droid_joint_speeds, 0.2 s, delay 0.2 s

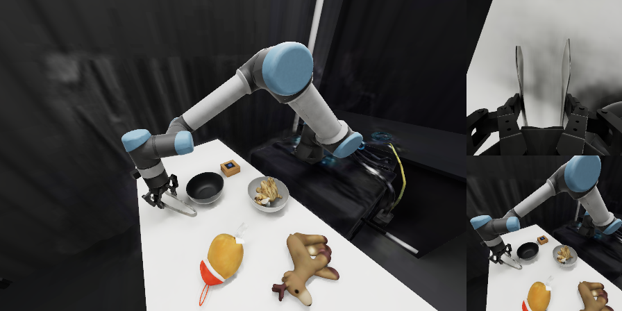R joints -199 -42 70 -118 -90 43, 763 -117 68, 0 1 -100, -88 -48 0, 54. Camera 698 354 524, -40 -72 -56, -85 52 -6

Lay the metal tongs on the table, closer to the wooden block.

[0.00, -0.06, -0.05, 0.11, 0.00, 0.00, 0.84]
